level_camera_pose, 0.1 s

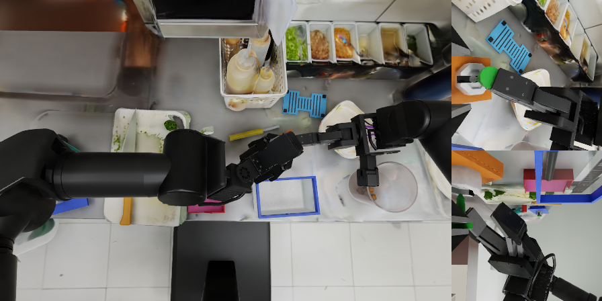R 194 542 101, -99 8 -8, -7 -100 -1, 7. L 147 559 80, 65 65 39, 52 0 -86, 55. Camera 707, 1 99 14, 100 -1 0
R548635275401508492493400499007 L537640270565565539552500414055

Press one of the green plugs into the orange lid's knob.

R549638275401507492493400499000 L537640270565565539552500414056
